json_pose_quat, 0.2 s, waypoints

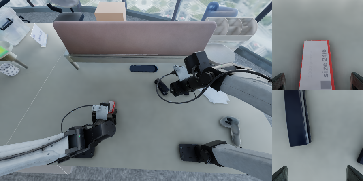R 305 -213 103, 31 11 -95, 37 -93 1, 65. L 191 164 32, 80 -7 -60, -10 -100 -1, 74. Camera 61 -2 554, 45 2 -89, 3 -100 -1
{"right": {"position": [0.305, -0.213, 0.103], "rotation": [0.025, -0.968, -0.187, -0.164], "gripper": 0.065}, "left": {"position": [0.191, 0.164, 0.032], "rotation": [0.017, 0.892, -0.045, 0.449], "gripper": 0.074}}

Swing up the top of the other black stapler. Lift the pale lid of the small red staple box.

{"right": {"position": [0.316, -0.184, 0.092], "rotation": [0.036, -0.956, -0.237, -0.170], "gripper": 0.066}, "left": {"rotation": [0.017, 0.892, -0.045, 0.450]}}
